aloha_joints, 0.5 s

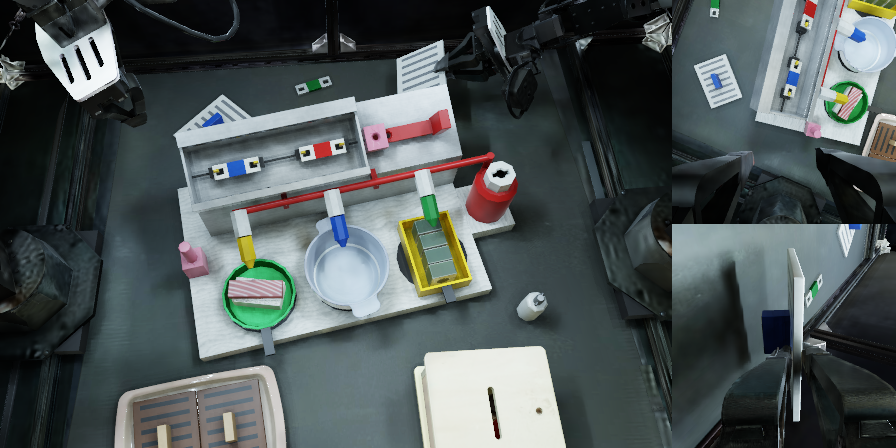R joints -70 14 36 86 51 140, 316 -171 86, 6 84 -54, 6 53 84, 6. L joints 23 -23 7 -1 93 -2, 104 229 322, 6 -21 -98, -91 -41 3, 48. Camera -283 18 805, 42 0 -91, -5 -100 -2
[0.403, -0.401, 0.116, -0.017, 1.622, -0.042, 0.77, -1.227, 0.243, 0.636, 1.501, 0.888, 2.439, 0.09]

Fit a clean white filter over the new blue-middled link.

[0.633, -0.298, 0.098, -0.045, 1.583, 0.108, 0.77, -1.236, 0.176, 0.623, 1.450, 0.897, 2.270, 0.00]
